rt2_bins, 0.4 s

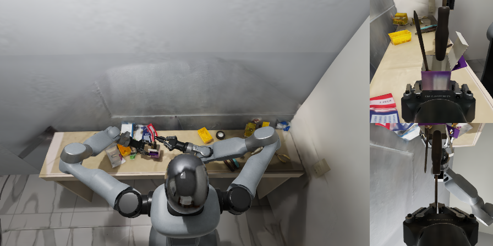R 395 150 274, 34 94 9, -94 34 -2, 6. L 416 184 53, -13 -84 -53, -99 16 0, 58. Camera -190 24 1324, 54 -4 -84, -4 -100 2

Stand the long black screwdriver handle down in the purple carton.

0 126 128 78 128 127 128 249 128 128 128 128 128 128 134
